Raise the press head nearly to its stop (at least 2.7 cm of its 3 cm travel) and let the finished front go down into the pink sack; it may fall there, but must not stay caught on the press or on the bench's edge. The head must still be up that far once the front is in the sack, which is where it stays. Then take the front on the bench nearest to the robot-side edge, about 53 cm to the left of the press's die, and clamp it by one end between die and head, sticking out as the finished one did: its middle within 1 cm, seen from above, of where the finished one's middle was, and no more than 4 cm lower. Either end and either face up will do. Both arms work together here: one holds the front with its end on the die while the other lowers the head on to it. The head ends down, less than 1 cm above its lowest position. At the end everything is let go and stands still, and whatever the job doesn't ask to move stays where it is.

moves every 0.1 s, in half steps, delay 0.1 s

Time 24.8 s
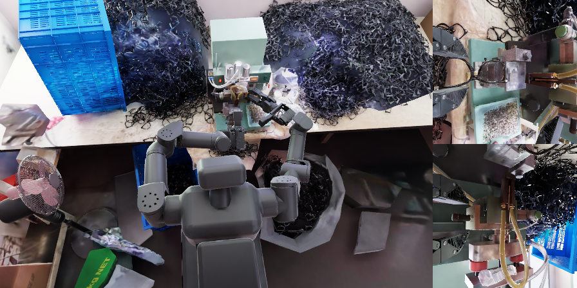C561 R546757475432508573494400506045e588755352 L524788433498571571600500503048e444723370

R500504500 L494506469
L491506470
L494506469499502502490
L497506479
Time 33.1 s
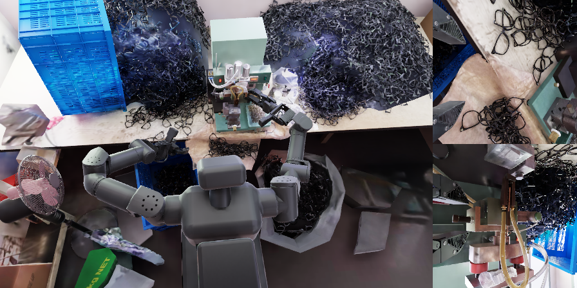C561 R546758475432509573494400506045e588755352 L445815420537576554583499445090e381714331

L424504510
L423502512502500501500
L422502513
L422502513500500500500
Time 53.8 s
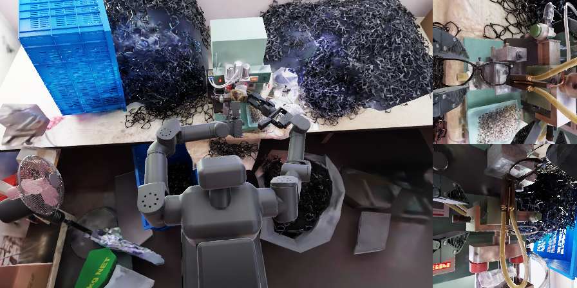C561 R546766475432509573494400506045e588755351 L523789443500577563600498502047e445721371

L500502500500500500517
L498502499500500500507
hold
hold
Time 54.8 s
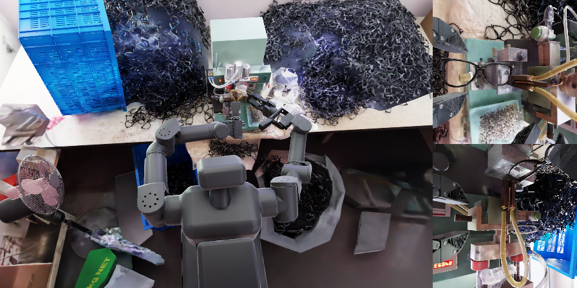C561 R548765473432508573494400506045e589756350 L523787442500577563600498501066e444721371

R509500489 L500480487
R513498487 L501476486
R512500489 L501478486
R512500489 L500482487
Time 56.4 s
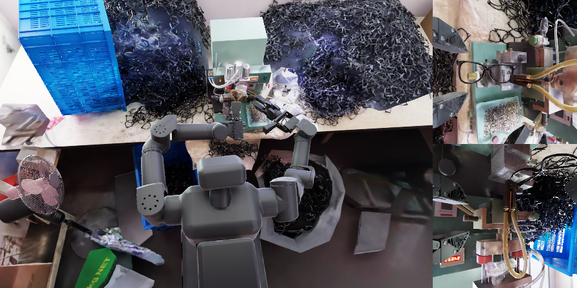C561 R553765468432508573494400506045e592758345 L523778434501578563600498502066e441714372

R505498497 L501492493
R505500497 L499494494
R503500497 L498494496
R504500495 L499492494e502480501
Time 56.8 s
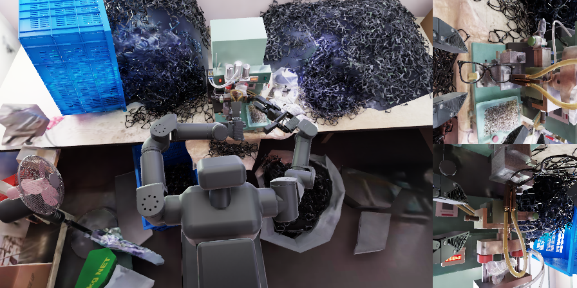C561 R553765467432509573494400506045e592758345 L523777433501577563600498501066e441712372

R504498495 L501490496e503476503
R504500495 L501490496
R503500497 L501494496
L501498496
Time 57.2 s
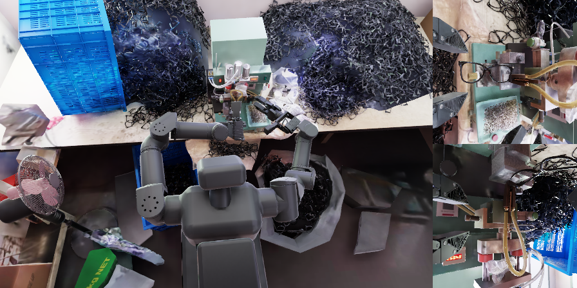C561 R554765467432508573494400506045e593758344 L523776433501577564600498502066e441709372

hold
hold
hold
hold
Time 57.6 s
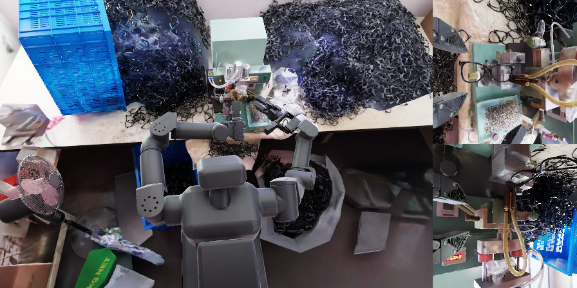C561 R554765467432509573494400506045e593758344 L523776432501577563600498501066e441709372

hold
hold
hold
hold
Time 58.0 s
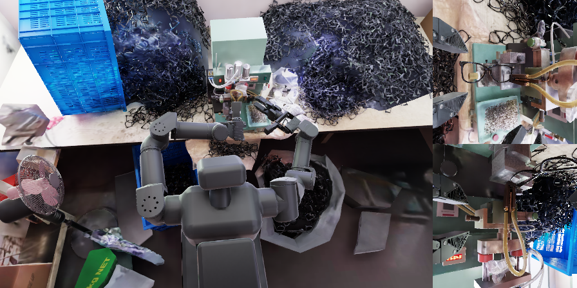C561 R554765467432509573494400506045e593758344 L523775432501577563600498502066e441709372

hold
hold
hold
hold
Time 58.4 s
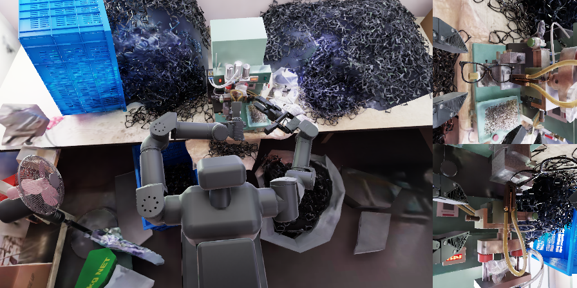C561 R554765467432509573494400506045e593758344 L523775432501577563600498502066e441709372

done
